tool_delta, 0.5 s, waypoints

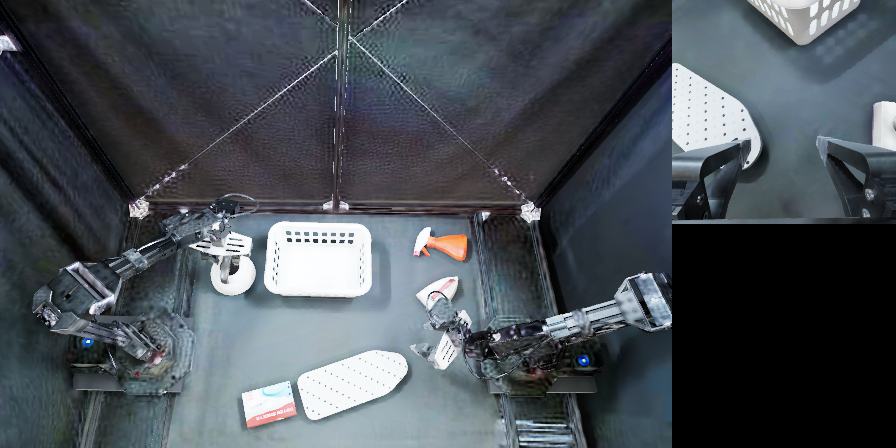R 234 1146 269, -61 75 25, 59 21 78, 62. L -262 1132 460, 0 100 -1, -99 0 12, 39. Camera 1242, 2 89 45, 100 -2 0

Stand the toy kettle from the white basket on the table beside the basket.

R500500500500500500500 L501501475500500500523
